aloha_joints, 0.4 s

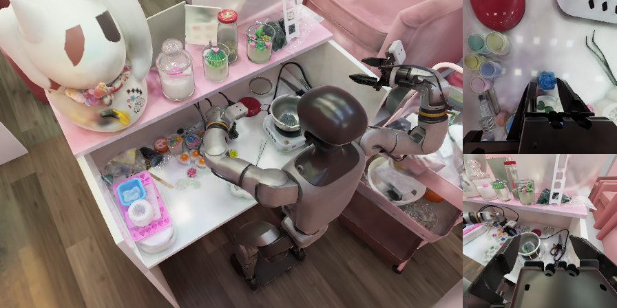R joints 40 -62 -106 -23 82 74 49, 165 -280 331, 88 36 -31, 36 -93 -5, 82. L joints -79 33 -76 33 -30 33 -58, 346 30 40, 3 -41 -91, -100 -8 0, 29. Camera -235 423 1005, 45 -30 -84, -55 -84 1
[-1.379, 0.578, -1.322, 0.578, -0.527, 0.582, -1.021, 0.36, 0.699, -1.079, -1.852, -0.402, 1.438, 1.291, 0.854, 1.00]

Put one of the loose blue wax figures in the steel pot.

[-1.444, 0.667, -1.224, 0.070, -0.682, 0.930, -0.889, 0.00, 0.699, -1.079, -1.852, -0.402, 1.438, 1.291, 0.854, 1.00]
